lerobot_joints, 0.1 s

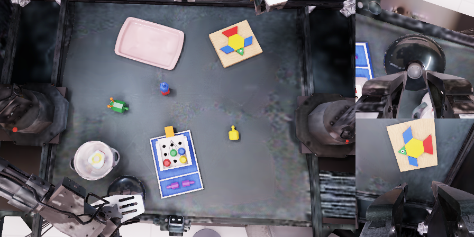R joints -44 8 -6 0 87 -59, 281 -184 202, 1 0 -100, 96 27 0, 33. L joints -38 15 14 0 61 36, -238 156 66, 1 1 -100, -27 96 0, 25. Camera -104 4 708, 15 1 -99, 4 -100 0
{"right_j1.pos": -44.1, "right_j2.pos": 8.3, "right_j3.pos": -6.1, "right_j4.pos": 0.0, "right_j5.pos": 86.6, "right_j6.pos": -59.2, "right_grip.pos": 48, "left_j1.pos": -37.6, "left_j2.pos": 14.8, "left_j3.pos": 13.9, "left_j4.pos": -0.3, "left_j5.pos": 61.4, "left_j6.pos": 35.9, "left_grip.pos": 36}

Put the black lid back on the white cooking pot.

{"right_j1.pos": -44.1, "right_j2.pos": 8.3, "right_j3.pos": -6.1, "right_j4.pos": 0.0, "right_j5.pos": 86.6, "right_j6.pos": -59.2, "right_grip.pos": 48, "left_j1.pos": -37.2, "left_j2.pos": 3.1, "left_j3.pos": 16.2, "left_j4.pos": -0.2, "left_j5.pos": 63.7, "left_j6.pos": 36.3, "left_grip.pos": 20}
